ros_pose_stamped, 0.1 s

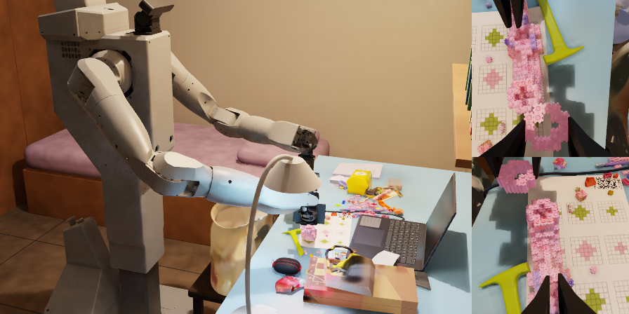R 675 -22 76, -8 78 -62, 99 11 1, 7. L 627 91 99, 4 -53 -85, -100 -9 0, 35. Base. Camera 944 -1680 905, -29 89 -34, 95 31 0
right_pose: {position: {x: 0.6752, y: -0.0215, z: 0.0759}, orientation: {x: -0.600, y: -0.673, z: -0.292, w: 0.320}}
right_gripper: {position: 0.0074}
left_pose: {position: {x: 0.6266, y: 0.0909, z: 0.0989}, orientation: {x: 0.709, y: -0.649, z: 0.202, w: 0.189}}
left_gripper: {position: 0.0353}
base: {forward: 0.0000, left: 0.0000, turn_left: 0.000}

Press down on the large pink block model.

right_pose: {position: {x: 0.6734, y: -0.0159, z: 0.0702}, orientation: {x: -0.599, y: -0.669, z: -0.295, w: 0.327}}
right_gripper: {position: 0.0065}
left_pose: {position: {x: 0.6264, y: 0.0909, z: 0.0987}, orientation: {x: 0.709, y: -0.649, z: 0.202, w: 0.189}}
left_gripper: {position: 0.0300}
